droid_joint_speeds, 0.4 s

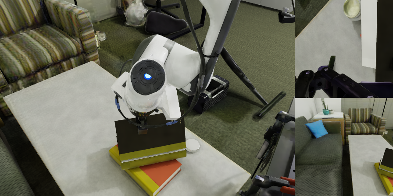R joints 3 50 4 -112 -101 153 57, 578 35 219, 38 -39 -84, -58 61 -54, 89. Camera 236 446 756, 45 -60 -66, -80 -60 0

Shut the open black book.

[-0.07, 0.31, -0.04, 0.34, -0.03, 0.07, -0.06, 0.00]
